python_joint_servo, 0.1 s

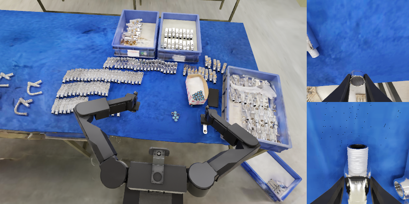R joints -73 55 94 -89 -93 -37 69, 449 -355 13, -2 -1 -100, -5 -100 1, 41. L joints 99 -38 -110 99 113 49 -67, 462 197 127, 0 1 -100, -15 -99 -1, 23. Camera -111 19 1220, 52 3 -86, 7 -100 1
right.servo_j([-1.275, 0.953, 1.635, -1.550, -1.630, -0.638, 1.211])
right.gripper.move(0.041)
left.servo_j([1.728, -0.658, -1.921, 1.731, 1.969, 0.856, -1.168])
left.gripper.move(0.023)

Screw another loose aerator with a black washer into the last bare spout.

right.servo_j([-1.278, 0.951, 1.636, -1.543, -1.629, -0.633, 1.204])
right.gripper.move(0.040)
left.gripper.move(0.015)
